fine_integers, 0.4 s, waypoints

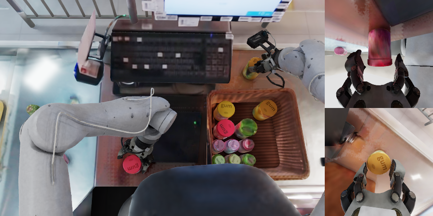R 593 -359 82, 35 21 -91, 51 -86 0, 65. L 233 138 63, -53 39 -75, -60 -80 0, 87. Camera 184 34 964, 27 -1 -96, -4 -100 0
59328,-35869,8249,-28663,-7786,-6060,6471,23256,13804,6345,-26081,8645,9882,8685

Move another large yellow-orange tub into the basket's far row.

59327,-35830,8251,-28679,-7770,-6065,4566,23685,13496,7949,-26068,8645,9886,9026
